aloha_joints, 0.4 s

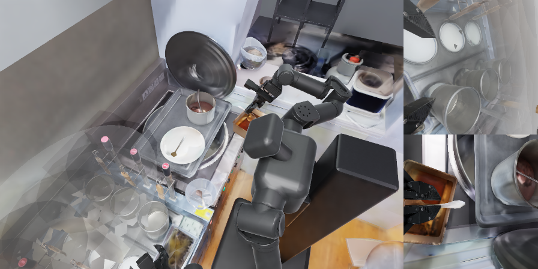R joints -111 -131 96 -134 -107 77 -21, 237 -485 150, 41 -2 -91, -2 -100 1, 11. L joints 22 23 45 -133 2 55 -64, 368 443 131, 75 -29 -59, -36 -93 -1, 108. Camera 68 511 1187, 26 -55 -80, -90 -43 0
[0.378, 0.402, 0.779, -2.323, 0.031, 0.963, -1.112, 1.00, -1.934, -2.293, 1.672, -2.340, -1.863, 1.346, -0.372, 0.10]

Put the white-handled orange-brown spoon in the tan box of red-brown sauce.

[0.378, 0.402, 0.779, -2.323, 0.031, 0.963, -1.112, 1.00, -1.862, -2.304, 1.791, -2.315, -1.869, 1.178, -0.458, 0.00]
